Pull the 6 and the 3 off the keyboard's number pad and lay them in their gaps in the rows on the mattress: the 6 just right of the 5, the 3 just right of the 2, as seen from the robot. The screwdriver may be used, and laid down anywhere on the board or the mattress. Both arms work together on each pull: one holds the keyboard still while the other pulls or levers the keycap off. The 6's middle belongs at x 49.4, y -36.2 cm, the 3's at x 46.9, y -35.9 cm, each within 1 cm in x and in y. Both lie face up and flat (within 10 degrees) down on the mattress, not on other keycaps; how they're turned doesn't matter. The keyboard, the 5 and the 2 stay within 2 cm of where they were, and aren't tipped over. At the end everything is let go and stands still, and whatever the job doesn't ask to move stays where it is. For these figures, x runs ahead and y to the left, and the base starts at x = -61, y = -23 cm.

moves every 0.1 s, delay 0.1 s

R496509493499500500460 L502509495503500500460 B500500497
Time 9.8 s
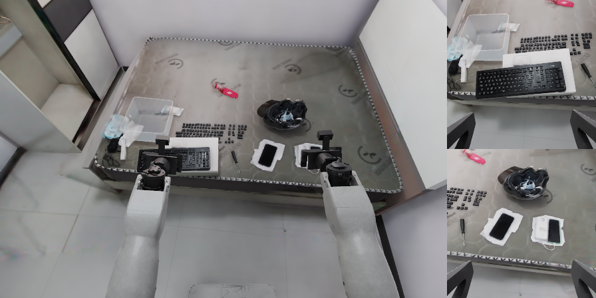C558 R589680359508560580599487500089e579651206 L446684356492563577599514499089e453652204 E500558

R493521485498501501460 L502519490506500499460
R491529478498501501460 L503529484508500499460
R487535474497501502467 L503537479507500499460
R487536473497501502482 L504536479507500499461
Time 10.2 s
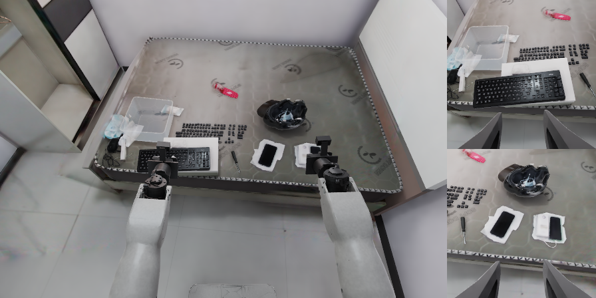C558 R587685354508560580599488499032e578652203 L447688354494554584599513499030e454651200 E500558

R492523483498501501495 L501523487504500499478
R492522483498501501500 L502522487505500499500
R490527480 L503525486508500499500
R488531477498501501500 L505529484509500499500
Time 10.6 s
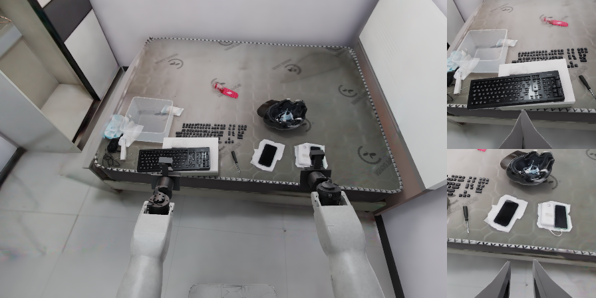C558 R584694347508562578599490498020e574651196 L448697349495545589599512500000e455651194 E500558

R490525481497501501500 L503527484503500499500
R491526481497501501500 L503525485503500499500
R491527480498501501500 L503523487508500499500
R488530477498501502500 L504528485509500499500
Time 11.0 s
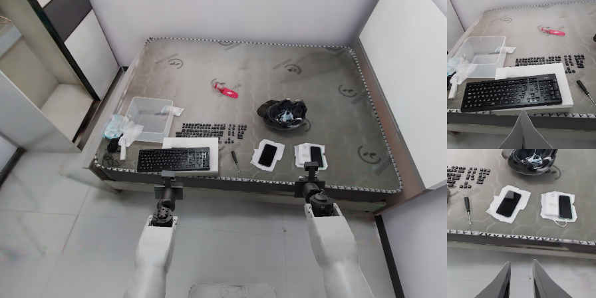C558 R581703340508563577600491497020e571651191 L450705345496536593599510500000e457651190 E500558

R490522483 L503523487504500499500
R491525480497501501500e501498489 L503522487504500499500
R491526480498501501500e501498489 L503523487508500499500
R489531477497501501500 L505531484508500499500
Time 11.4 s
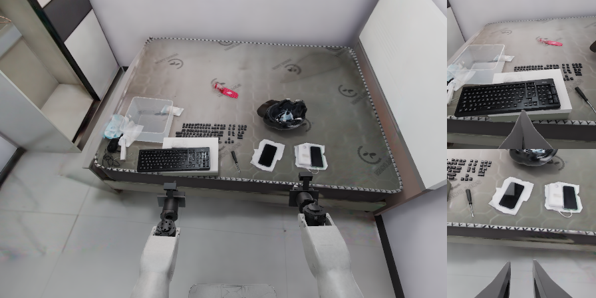C558 R576712334508565576600492496020e569650187 L451713340497526597600509501000e458651190 E500558

R494523482 L504522488504500499500
R492524481 L503519490505500499500
R489526480499501502500e501498490 L502519490509500499500
R489530476498501502500e501498490 L503529486509500499500
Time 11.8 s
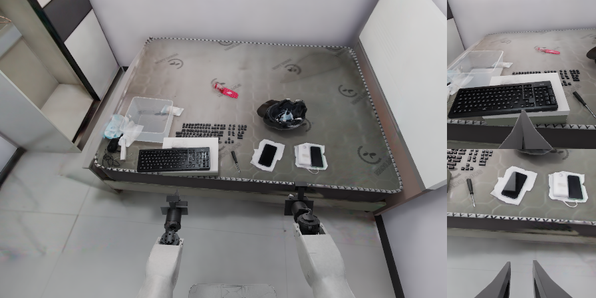C558 R574720328509566575600493494020e568650184 L453721336498515599600507501000e460651192 E500558

R491524480497500501500 L503522489504500500500
R495524480497501500500 L504520490504500500500
R492526480498501501500 L504520490508500499500
R489530477498501501500e500498493 L505528488509500499500
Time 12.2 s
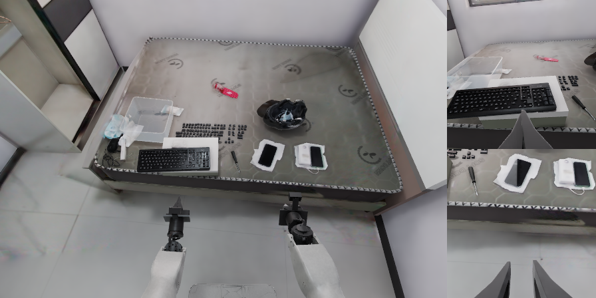C558 R569730320508568573600495494020e567649181 L455731330499503600600506501000e461652199 E500558

R492521484e504499496 L504520491505500499500e499501522
R491522481497500501500 L504517493505500499500e497510510
R493526479498501501500 L502517491503500499500
R496522484 L498519492503499500500
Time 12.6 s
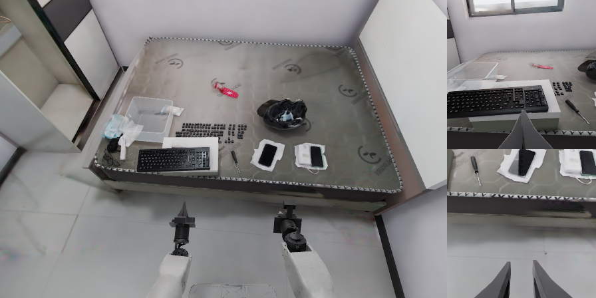C558 R565736314508569572600496493020e567649179 L460736327501496600600504500000e462653205 E500558

R498516490 L495515494505499500500
R495521487498501501500e505529485 L498521488503499499500
R495519490e507529487 L498520490503500500500
R497515493 L498516493504500500500
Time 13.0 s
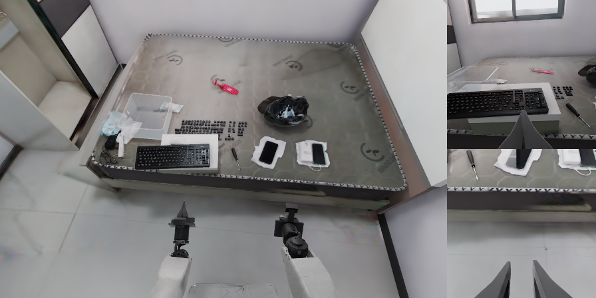C557 R564732315509570571600497491020e567647179 L460731331500492600600504500000e462652206 E500558

R501510496 L496512495503499500500
R497520488 L498518491
R497517489 L498516491502500500500
R498515490 L498514492504500500500
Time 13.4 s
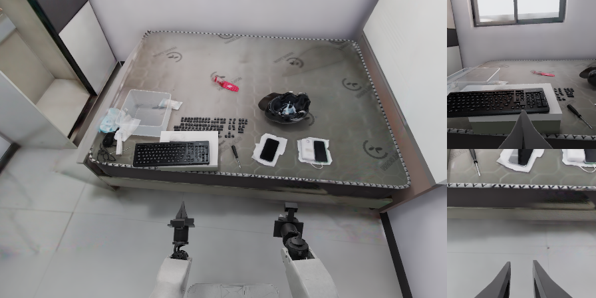C558 R564729308509570571600497491020e568649171 L461728325499488599600503501000e462655197 E500558

R496521487498501501500e504528487 L499521489
R496519489e505529488 L499520491503500499500
R497514494 L500516493504501499500
R496522487 L499520490
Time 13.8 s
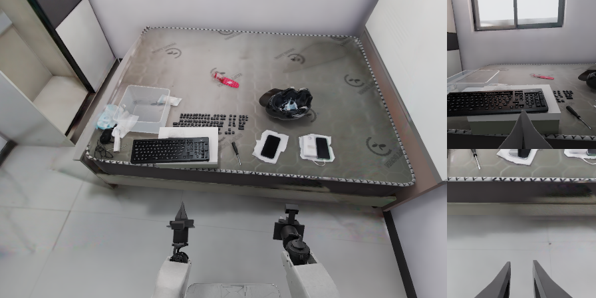C558 R559721306508571570600498491020e566645167 L458719323499484599600503501000e458651192 E500558

R496520489 L498519491503500500500
R498516491 L498516493505500500500e491531486
R499512494 L497512495504500500500e492522490
R496517491499501501500 L498518492501500500500
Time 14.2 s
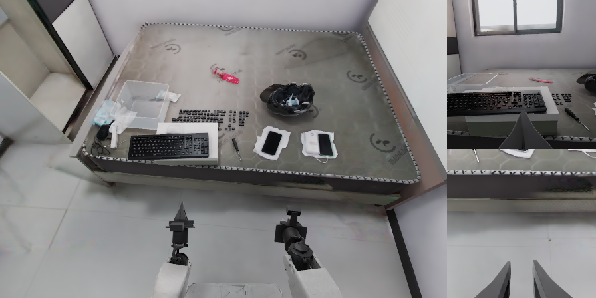C558 R558716303509571569599497490020e566644163 L459714322500479598600502500000e456652188 E500558

R496518491e503520493 L498518492501499500500e492521491
R497513493e506523493 L498513493504500500500e490524489
R494518489 L500517491503501500500
R499515493 L497516493505500500500
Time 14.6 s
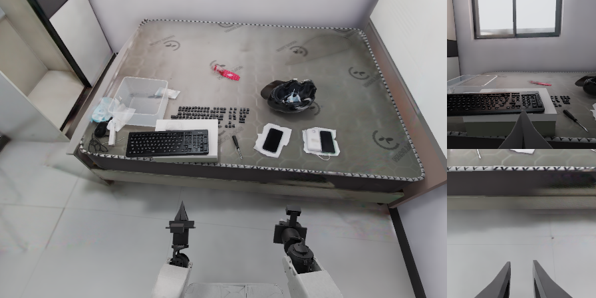C558 R558709307507571570600499491020e570642165 L462707324499475597600501501000e457651188 E500558

R498520489498500500500 L498519491503499500500
R498517491 L497516493504500500500
R497517491 L500518492505501500500e479529490
R496518491499501501500 L500518492503500500500e473529492
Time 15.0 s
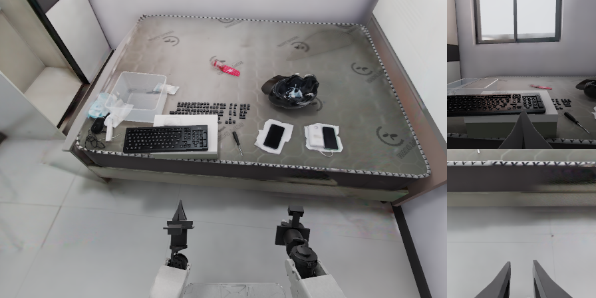C557 R562703306507572569600498492020e576640164 L466700323497472596600501504000e460649185 E500558

R497516492 L496516494504501501500
R497513494e504521495 L492513496503500500500
R497512495e507521496 L496513496503500500500
R497514494e505521495 L499514494e489521495
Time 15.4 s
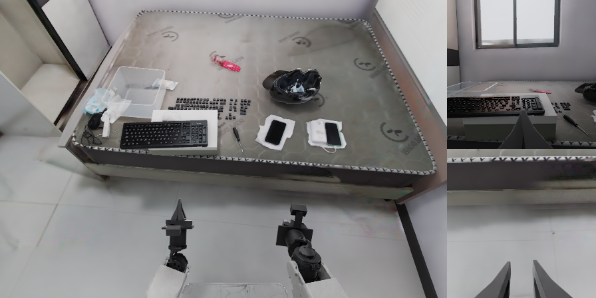C557 R558698297509572569599500488020e569642154 L463696318500467594600501500000e446651180 E500558

R499516492e503520494 L499515493501500500500e490520494
R498513492 L502512494502502501500
R497513493 L496511496
R497514494498500501500e502520495 L496514495502499500500e483519498
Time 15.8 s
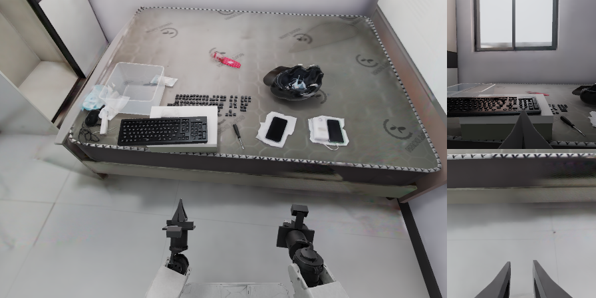C558 R552688300508572569599499488020e565634157 L459686320500464593600500500000e438643182 E500558

R498510495 L497510496e481513501
R499508497 L499508498
R500506497 L494504501
R500505497 L496502502e504505498
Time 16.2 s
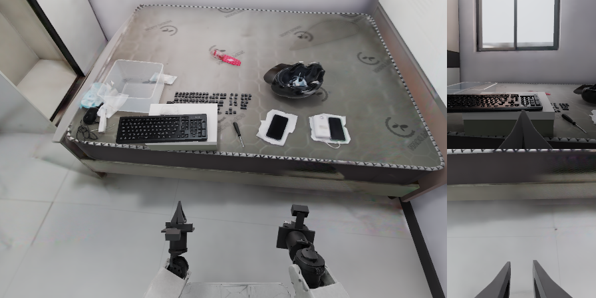C558 R555688297507574567599500489020e571636154 L462686316498464593600500502000e438644179 E500558

R500504498 L498502501e509505495
R500503499 L495503499
R500503499 L504505496
R500503499 L502503499e506504496
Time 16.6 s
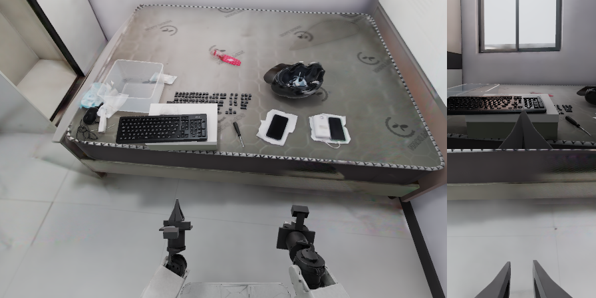C558 R555689296507574567599500489020e571635154 L462686316498464593600500502000e437644180 E500558

R500502499 L494500502e510505495
R500502500 L493500503e511505495
R499502500 L501502500e512505494
L502503498
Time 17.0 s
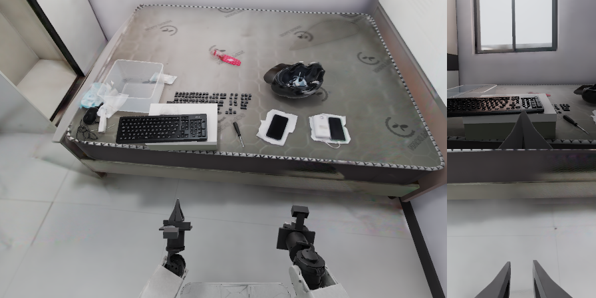C558 R555689296507574567599500489020e571635154 L459685317499463593600502502000e436644180 E500558

L506505496
L501502500e507504496
L493499503e511505495
L493501501
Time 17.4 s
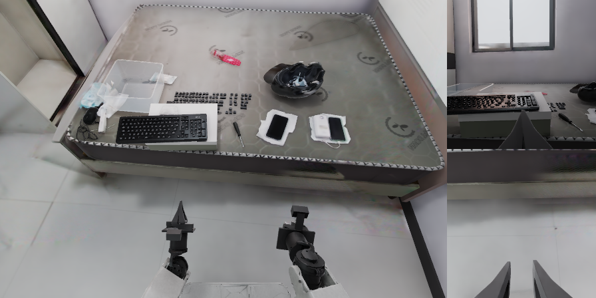C558 R555689296507574567599500490020e571635154 L461686316500464593600502501000e436644179 E500558

L509505497
L506502499e508505496
L495499503e512505494
L492501501
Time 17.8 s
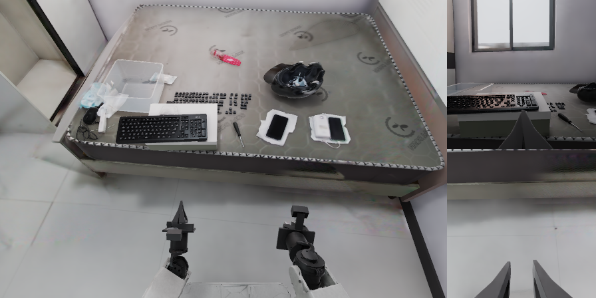C558 R555689296507574567599500490020e571635154 L459685317497463593600501503000e436644179 E500558

L507504497
L503502500e507504496
L495500502e512505494
L495501501
